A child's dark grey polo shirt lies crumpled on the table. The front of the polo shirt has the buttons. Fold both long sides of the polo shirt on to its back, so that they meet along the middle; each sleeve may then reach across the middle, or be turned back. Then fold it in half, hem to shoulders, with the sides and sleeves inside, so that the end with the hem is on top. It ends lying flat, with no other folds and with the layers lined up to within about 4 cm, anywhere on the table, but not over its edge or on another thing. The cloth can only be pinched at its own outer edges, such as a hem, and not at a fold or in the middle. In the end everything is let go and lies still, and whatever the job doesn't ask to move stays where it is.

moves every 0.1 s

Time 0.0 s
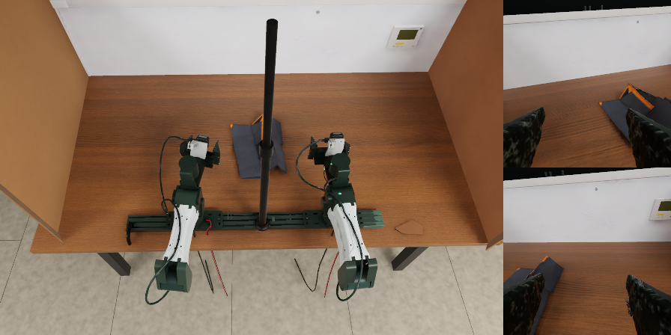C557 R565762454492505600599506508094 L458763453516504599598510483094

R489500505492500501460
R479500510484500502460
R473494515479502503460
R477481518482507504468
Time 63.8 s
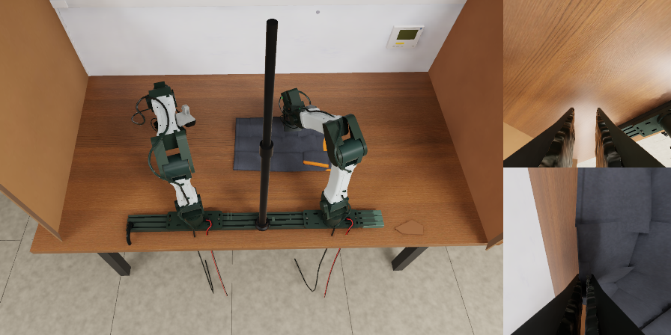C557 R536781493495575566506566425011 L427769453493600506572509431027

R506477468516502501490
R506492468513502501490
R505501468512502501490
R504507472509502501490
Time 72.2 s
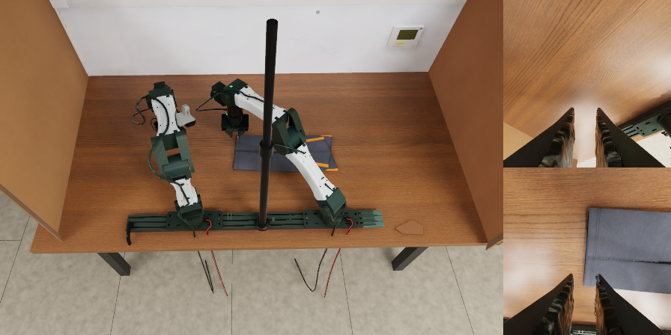C557 R483788474498600500600502501028 L427769453493600506572509431027

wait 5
R500498501
R499498501
R499498501
R499498501
R499498501
R500511507500502500500
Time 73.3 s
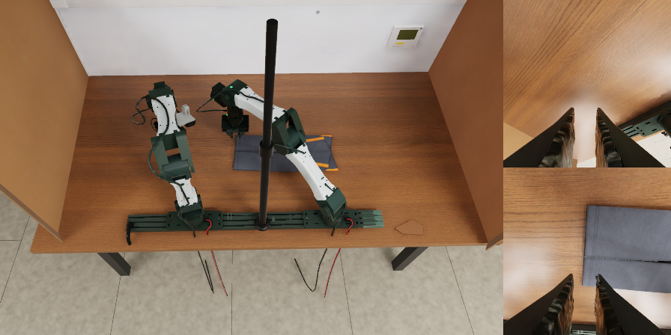C557 R483789473498600499600502501028 L427769453493600506572509431027

R500522512500503500500
R501530514500504500500
R505525508499504499500
R508522506498504498500
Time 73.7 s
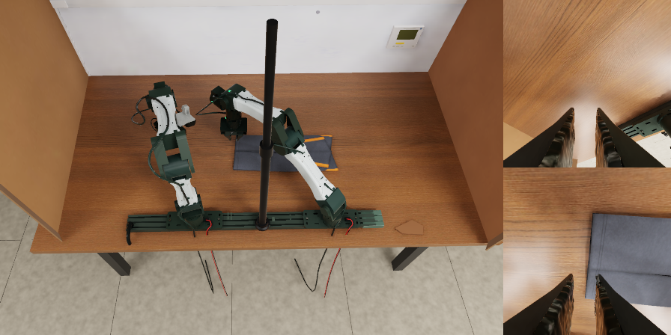C557 R481795475497600500600503501028 L427769453493600506572509431027

R508520508499504499500
R507520508499504499500
R509521506498504498500
R508518506498504498500
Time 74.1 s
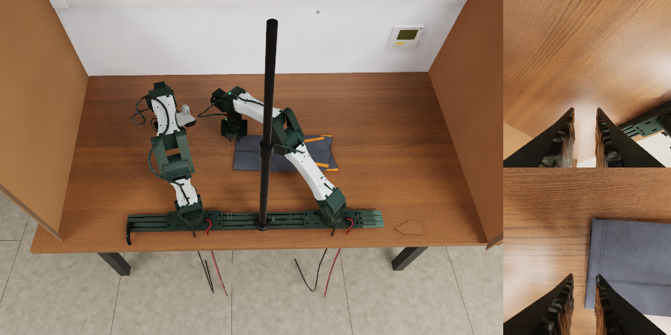C557 R481800477497600501600503500028 L427769453493600506572509431027

R507515505499504499500
R507514505499504499500
R507513504499504499500
R507513504499504499500
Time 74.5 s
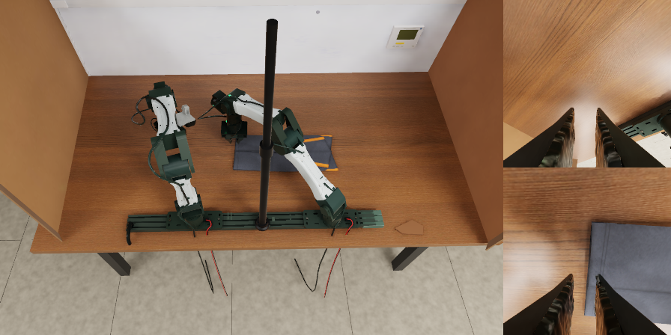C557 R481802477497600501600503499028 L427769453493600506572509431027

R507514503499504499500
R508511503499504498500
R508507503498504498500
R507506503499503499500
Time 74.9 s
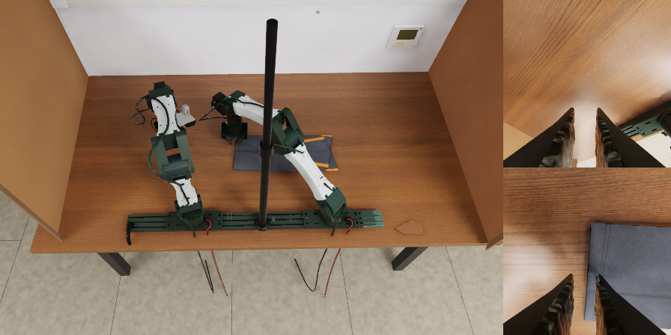C557 R481804477497600501600503499028 L427769453493600506572509431027

R506505505499503499500
R507504504499503499500
R505503504499503499500
R503502502500502500472
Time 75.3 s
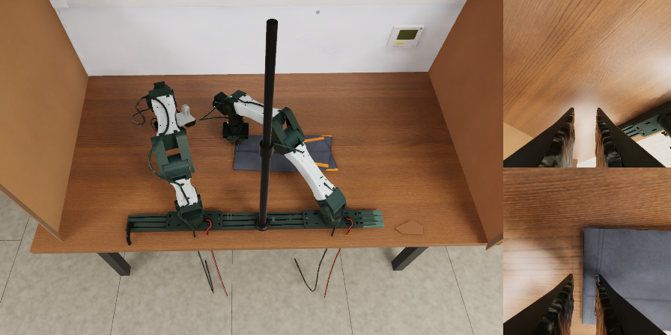C557 R483806478498600500600502497020 L427769453493600506572509431027

R500500501500501500472
R500499499500500500490
R500499500500500500490
R499499500500500500490
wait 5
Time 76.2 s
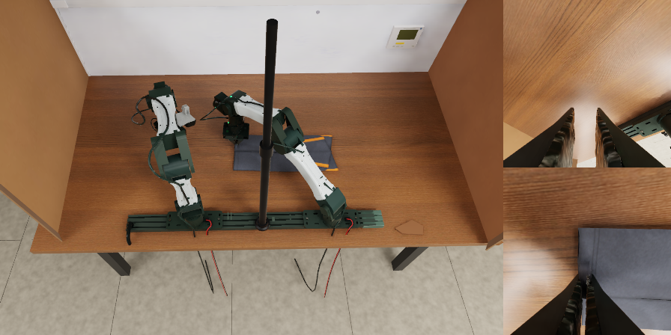C557 R483806478498600499600502496012 L427769453493600506572509431027

hold
hold
hold
hold
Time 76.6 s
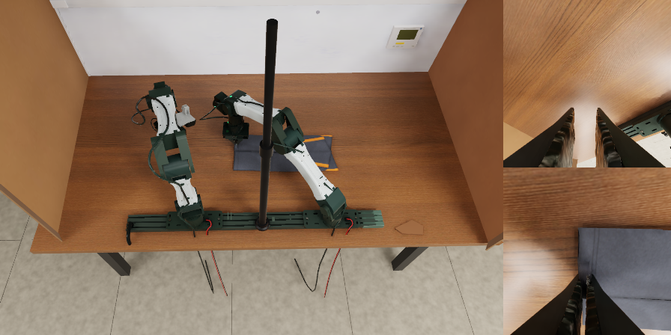C557 R483806478498600500600502496012 L427769453493600506572509431027

R505480500501500504490
R511461500501500507490
R520443499500499511490
R523426502502499515490
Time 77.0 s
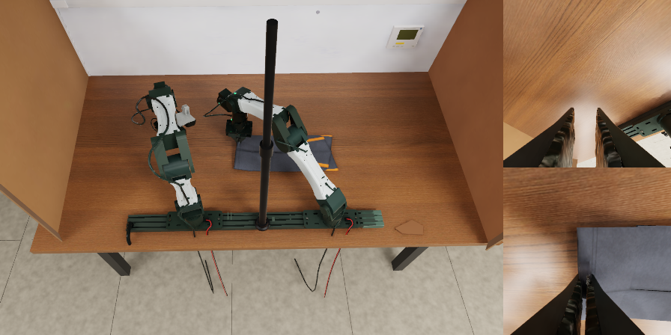C557 R487799478494600498600506494012 L427769453493600506572509431027

R528418502503498517490
R531421498503497517490
R537428495502495518490
R541433493501495518490
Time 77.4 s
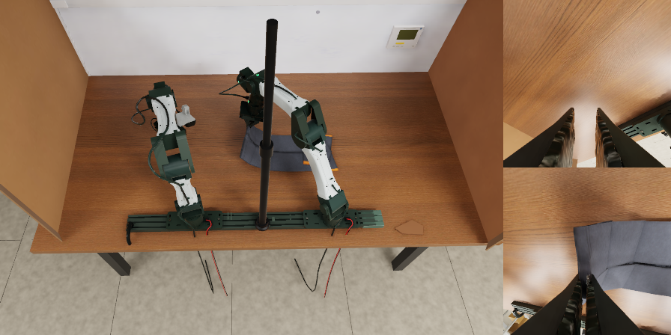C557 R498777480478598501597522492012 L427769453493600506572509431027

R547438493501494519490
R549442492502493520490
R545452491503493518490
R538461490503492516490
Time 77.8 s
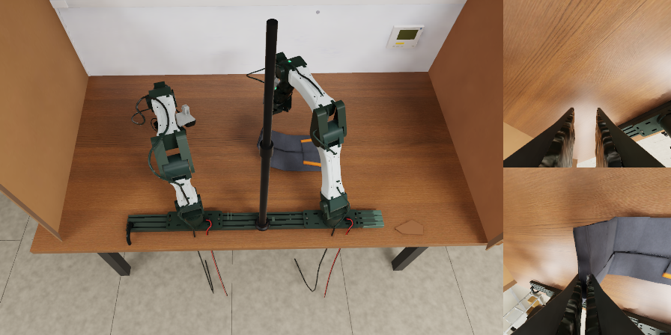C557 R516762481463593500593536491012 L427769453493600506572509431027

R533467489503492514490
R522475490503492511490
R525479491504493512490
R529482490504493512490
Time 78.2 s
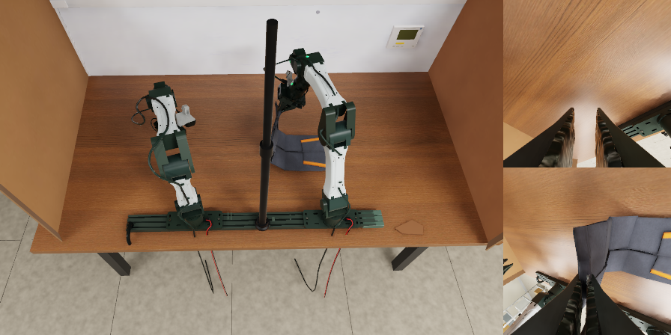C557 R526757481455589498589545492012 L427769453493600506572509431027

R538482490504494513490
R528483491505494511490
R525488491506494511490
R527492490506493512490
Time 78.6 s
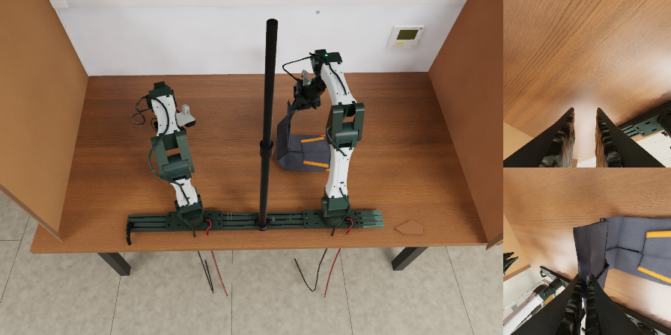C557 R538756481448585498585552493012 L427769453493600506572509431027

R535495490505494513490
R527493492506495511490
R524498493507494511490
R524504492506494511490
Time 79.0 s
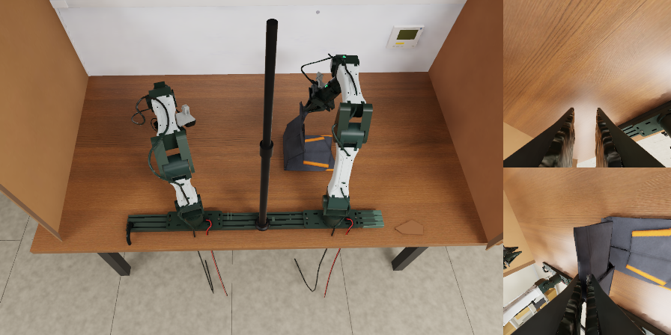C557 R550757480441580499580559494012 L427769453493600506572509431027

R531509492505494512490
R523507494504495510490
R519516496504495511490
R518523496503495511490
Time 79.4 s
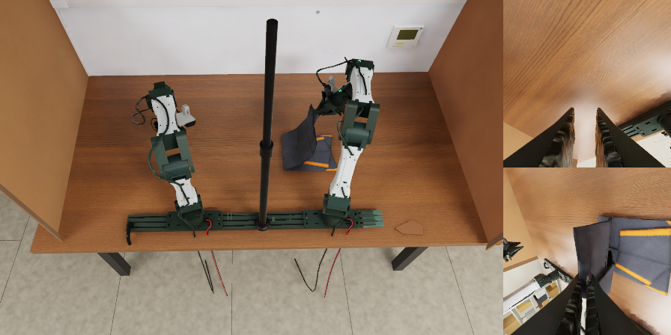C557 R560761479435576499576565496012 L427769453493600506572509431027

R523529496502496512490
R518522497503497510490
R515523497504496510490
R515524497504496510490
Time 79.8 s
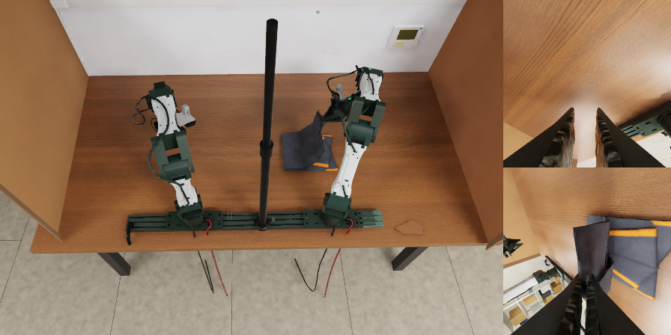C557 R568770479429571498571570496012 L427769453493600506572509431027

R519531497504497511490
R520535497503498511490
R519536497504498511490
R515530498505498509490
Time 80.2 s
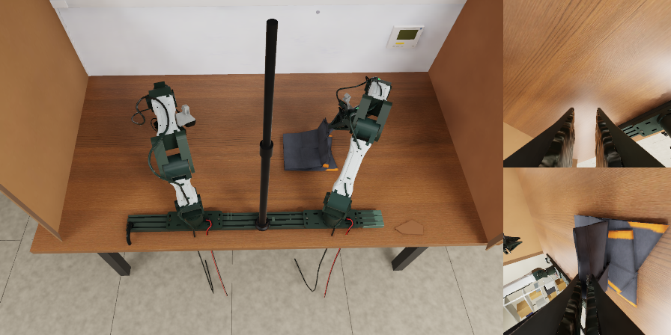C557 R576781479424565497565576496012 L427769453493600506572509431027

R512528497505498508490
R509524498504498508490
R507521498504499507490
R505517499504499506490
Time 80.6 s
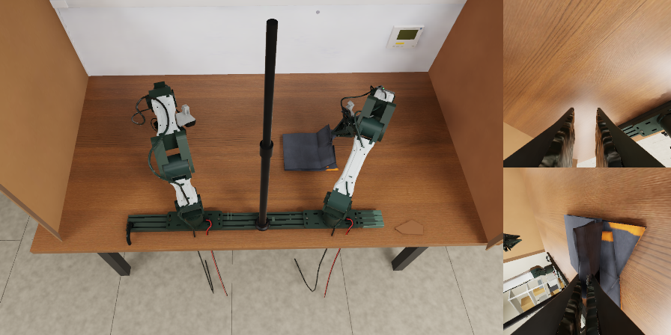C557 R580790478420560497560580496012 L427769453493600506572509431027

R504512500504499504490
R503511500504499503490
R504511500504499503490
R505512499503499502490
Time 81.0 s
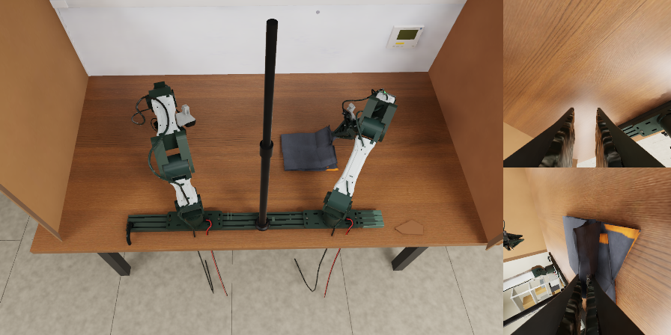C557 R581792479418557499557582497012 L427769453493600506572509431027

R505513499503499501490
R505515498
R506516497
R505515496501497499490
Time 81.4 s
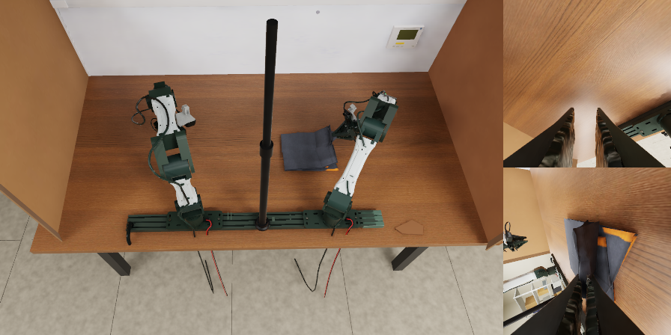C557 R581793480416554501554584497012 L427769453493600506572509431027

R505514495501497498490
R505513494500496497490
R505513494500496497518
R505513494500496497518
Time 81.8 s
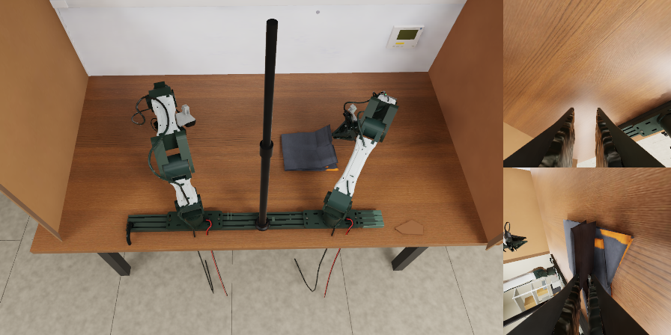C557 R582795479416555500555584498021 L427769453493600506572509431027

R504512494500497497513
R501502497
R499496499
R498495499
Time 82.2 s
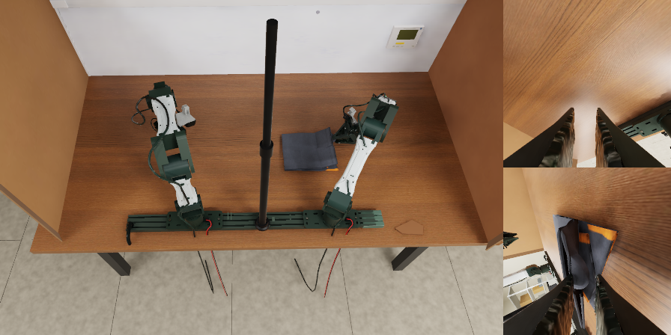C557 R583798478418557497557582499028 L427769453493600506572509431027

R498495500
R498495501
R498494502
R498494502
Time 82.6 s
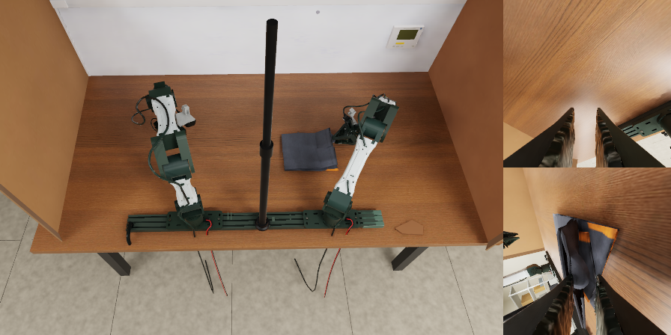C557 R583798478417556497556583498028 L427769453493600506572509431027

R499495502
R499495502
R500495502
R500496501
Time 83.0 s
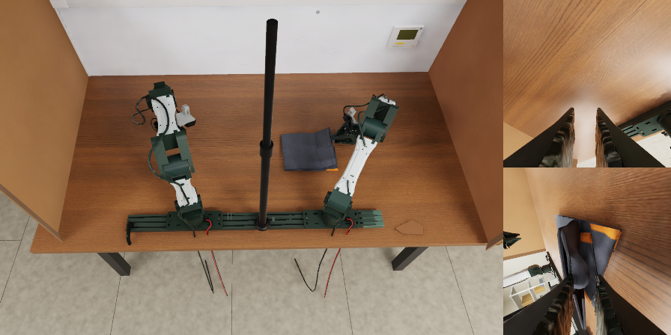C557 R583797478417556498556583499028 L427769453493600506572509431027

R500497501
hold
hold
hold
R512492500500500494500
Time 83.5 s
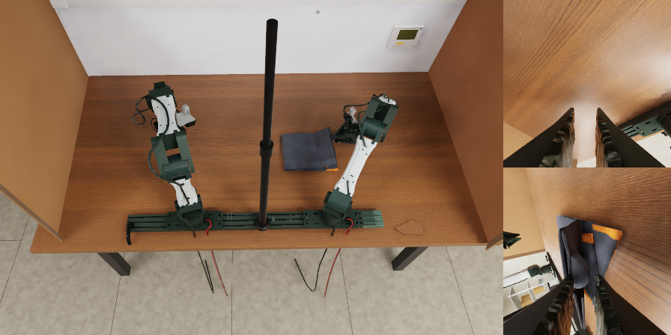C557 R583797478417556499556583499028 L427769453493600506572509431027

R523484500500500489500
R530474500501500482500
R532467501502500477500
R527463500502500475500
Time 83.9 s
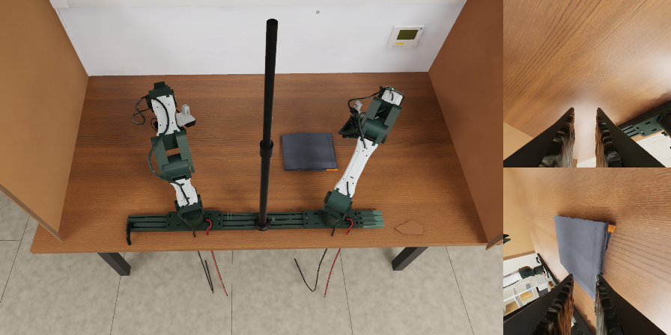C557 R589788478427568501568573502028 L427769453493600506572509431027

R524463500501500475500
R521464499500501476500
R518464499500502476500
R514462499501502476500
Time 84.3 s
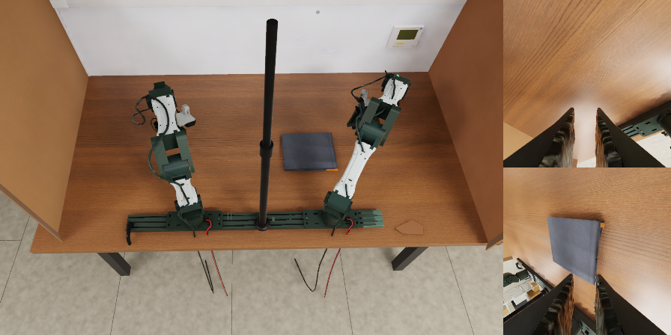C557 R595775478445583506583555504028 L427769453493600506572509431027

R510460500502502475500
R508473500501501482500
R507487500499502489500
R506500500497502494500
